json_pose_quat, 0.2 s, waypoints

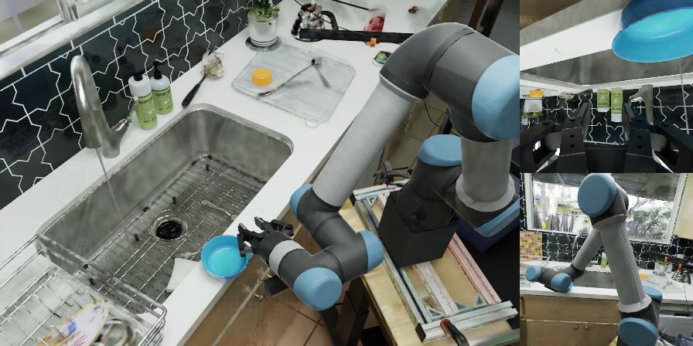R 489 32 121, 24 -89 -39, 97 25 3, 34. Camera 635 671 974, -17 -67 -72, -97 25 0
{"arm": {"position": [0.489, 0.032, 0.121], "rotation": [0.443, 0.520, 0.653, -0.328], "gripper": 0.034}}

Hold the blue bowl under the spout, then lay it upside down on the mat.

{"arm": {"position": [0.479, 0.085, 0.086], "rotation": [0.520, 0.571, 0.581, -0.257]}}
